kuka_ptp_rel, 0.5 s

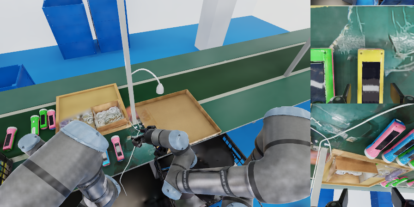R joints -27 -93 -138 14 81 -170, 401 92 207, 50 62 -61, -76 65 4, 67. L joints -31 -85 -141 -41 88 -142, 297 529 47, 4 1 -100, -35 94 0, 60. Camera -98 24 962, 70 -4 -72, -4 -100 1

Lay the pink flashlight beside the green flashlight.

R: GRIP(65.8)
L: PTP_REL {A1 0.08, A2 0.69, A3 0.38, A4 -1.08, A5 0.00, A6 0.08}
L: GRIP(59.9)
